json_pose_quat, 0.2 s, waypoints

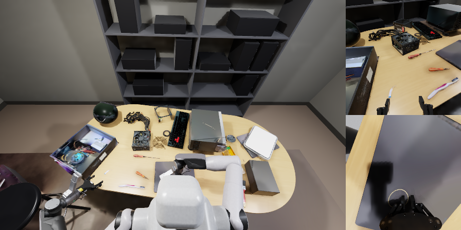R 316 -24 26, 0 1 -100, 93 38 0, 13. L 268 527 148, 72 -41 -56, -51 -86 -2, 70. Camera -67 59 1172, 67 -5 -74, -3 -100 3
{"right": {"position": [0.316, -0.024, 0.026], "rotation": [0.003, -0.557, -0.831, -0.002], "gripper": 0.013}, "left": {"position": [0.268, 0.527, 0.148], "rotation": [0.115, 0.852, -0.236, 0.453], "gripper": 0.070}}

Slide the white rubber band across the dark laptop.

{"right": {"position": [0.317, -0.024, 0.024], "rotation": [0.002, -0.555, -0.832, -0.002]}}
